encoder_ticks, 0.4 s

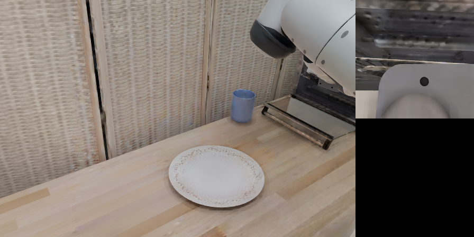R joints 9 65 -69 -115 -52 186 -15, 418 -548 141, -2 -85 -52, 100 0 -3, 0. Camera -91 517 566, 73 -47 -50, -54 -84 1
2155,2793,1268,744,1454,4159,1875,0

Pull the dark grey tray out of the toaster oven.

2148,2552,1391,630,1438,4074,1771,0
